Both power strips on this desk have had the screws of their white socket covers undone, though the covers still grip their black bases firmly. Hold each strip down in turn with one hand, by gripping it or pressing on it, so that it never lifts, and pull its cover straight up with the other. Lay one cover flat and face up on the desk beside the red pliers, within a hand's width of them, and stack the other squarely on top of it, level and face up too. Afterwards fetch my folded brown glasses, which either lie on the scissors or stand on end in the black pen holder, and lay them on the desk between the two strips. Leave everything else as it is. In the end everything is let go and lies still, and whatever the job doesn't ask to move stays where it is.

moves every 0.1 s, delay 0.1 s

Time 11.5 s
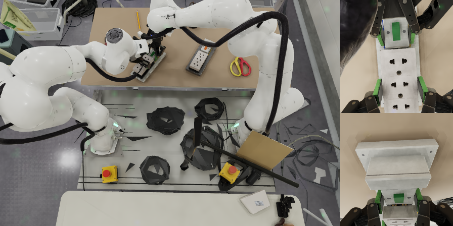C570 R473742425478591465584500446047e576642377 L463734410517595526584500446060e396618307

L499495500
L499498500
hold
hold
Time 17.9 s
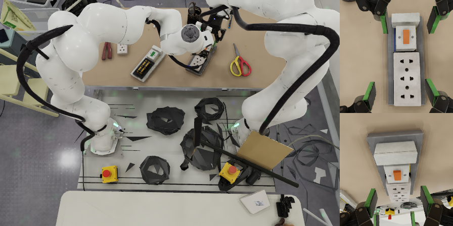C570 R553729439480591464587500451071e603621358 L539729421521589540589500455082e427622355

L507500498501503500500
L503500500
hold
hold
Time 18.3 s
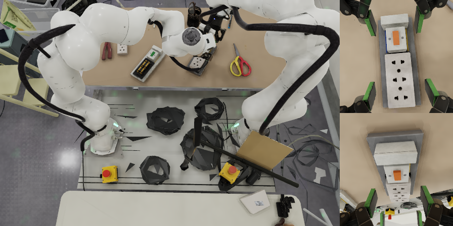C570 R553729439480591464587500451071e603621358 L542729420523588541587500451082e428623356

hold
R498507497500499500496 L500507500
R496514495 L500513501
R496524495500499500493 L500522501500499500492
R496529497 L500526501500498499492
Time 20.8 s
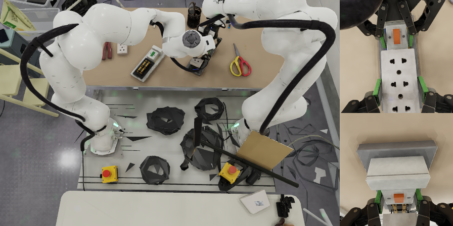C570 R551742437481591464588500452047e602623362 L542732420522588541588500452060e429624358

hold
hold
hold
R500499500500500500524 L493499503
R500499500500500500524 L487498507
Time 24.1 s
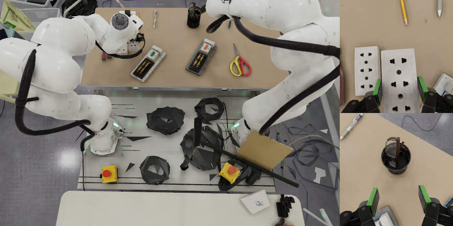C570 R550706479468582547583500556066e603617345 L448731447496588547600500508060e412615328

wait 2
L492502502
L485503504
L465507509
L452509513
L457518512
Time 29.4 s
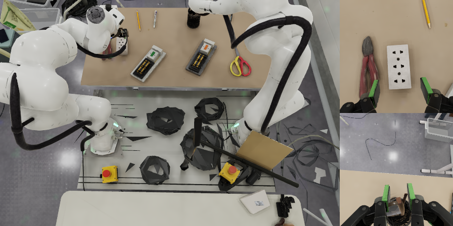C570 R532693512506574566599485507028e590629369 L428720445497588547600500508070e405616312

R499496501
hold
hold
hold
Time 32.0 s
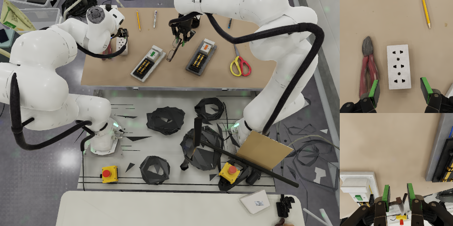C570 R514728436484594471587500451028e591625362 L428720445497588547600500508070e405616312

R499537498
R500527502
R501522501
R502515500
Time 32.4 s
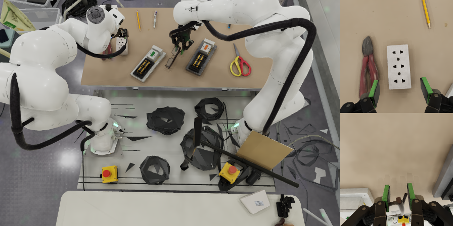C570 R513742434483594469586499449028e589628367 L428720445497588547600500508070e405616312

R502513501
R501508501501501500529
R501503501501501500529
R501500500501500500529
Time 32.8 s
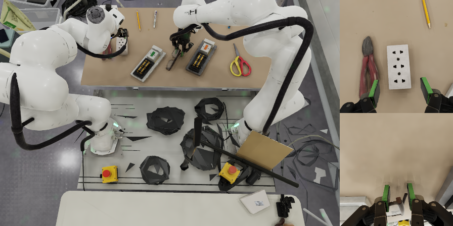C570 R513746434482594470586500449029e588629368 L428720445497588547600500508070e405616312

R502500499500500499528
R502500499500500499519
R502500500500500499511
R501495501
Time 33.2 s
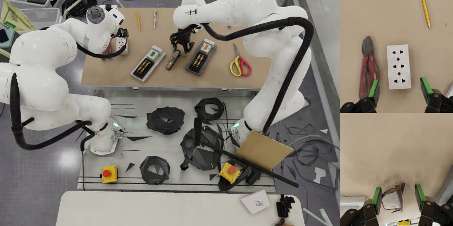C570 R514746434483594470586500449057e588629368 L428720445497588547600500508070e405616312

R501490500
R501476501
R502467501
R502463502
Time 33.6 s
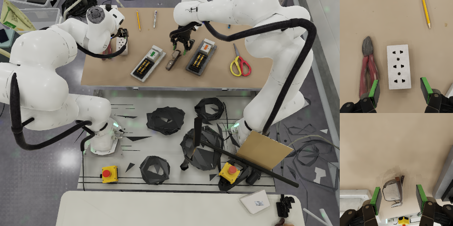C570 R514740435483594470586500449058e589627366 L428720445497588547600500508070e405616312

R502466501
R501477501
R501485501
R501496501
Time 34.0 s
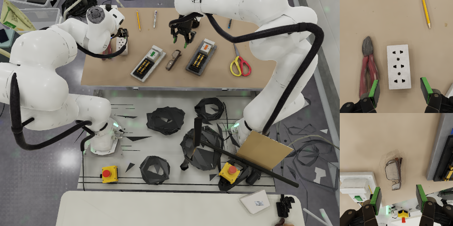C570 R514727435483594470586500449058e591625362 L428720445497588547600500508070e405616312

hold
hold
hold
hold
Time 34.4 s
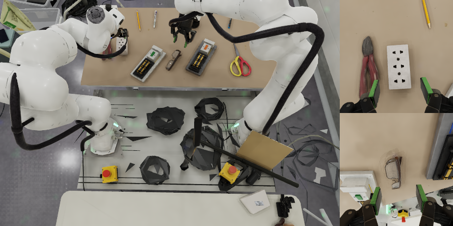C570 R514726435483594470586500449058e591625362 L428720445497588547600500508070e405616312

hold
hold
hold
hold
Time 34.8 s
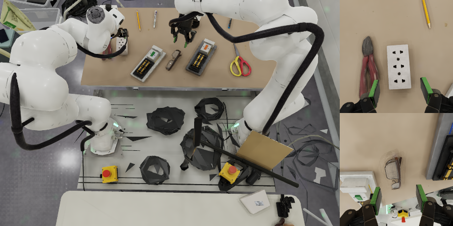C570 R514726435483594470586499449058e591625362 L428720445497588547600500508070e405616312

hold
hold
hold
hold
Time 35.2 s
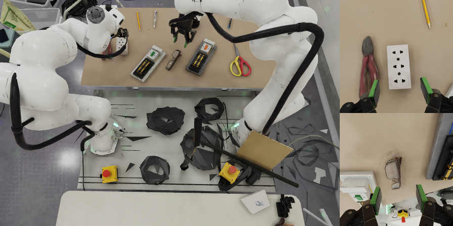C570 R514726435483594470586499449058e591625362 L428720445497588547600500508070e405616312

hold
hold
hold
hold
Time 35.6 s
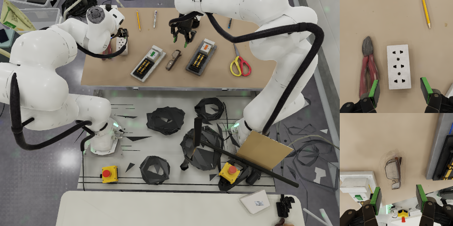C570 R514726435483594470586499449058e591625362 L428720445497588547600500508070e405616312

done
